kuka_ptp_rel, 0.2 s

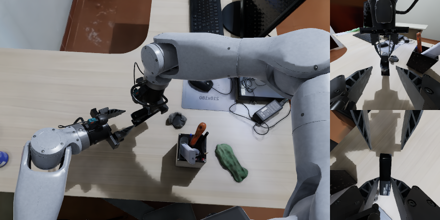R joints -6 -61 -19 -79 31 21 56, 420 -34 113, -10 29 -95, 95 31 -1, 26. L joints 85 -59 -72 -98 -7 19 -58, 398 39 131, 27 -83 -48, -95 -31 0, 59. Camera 104 10 836, 38 -13 -92, -32 -95 0

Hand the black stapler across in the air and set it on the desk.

R: GRIP(0.0)
L: PTP_REL {A1 -0.97, A2 -1.18, A3 1.27, A4 1.01, A5 0.95, A6 0.22, A7 0.68}
L: GRIP(51.0)
